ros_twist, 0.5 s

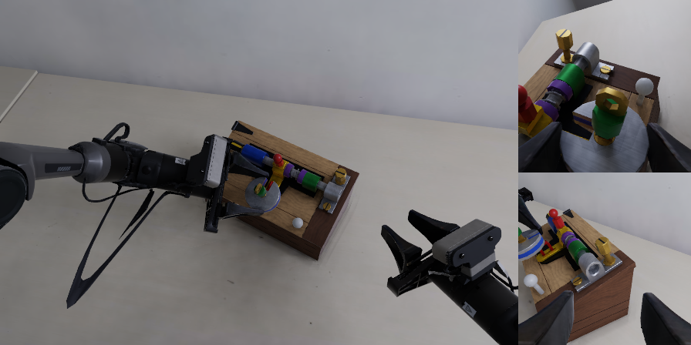R 334 -215 175, 74 63 -24, 65 -76 0, 46. L 382 15 128, 17 -92 -36, -95 -6 -30, 60. Camera 9 -63 697, 59 12 -80, 20 -98 0

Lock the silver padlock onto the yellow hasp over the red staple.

right_twist: {linear: {x: 0.000, y: 0.000, z: 0.000}, angular: {x: 0.00, y: 0.00, z: 0.00}}
right_gripper: {position: 0.044}
left_twist: {linear: {x: 0.019, y: -0.010, z: -0.029}, angular: {x: -0.03, y: 0.05, z: -0.01}}
left_gripper: {position: 0.019}
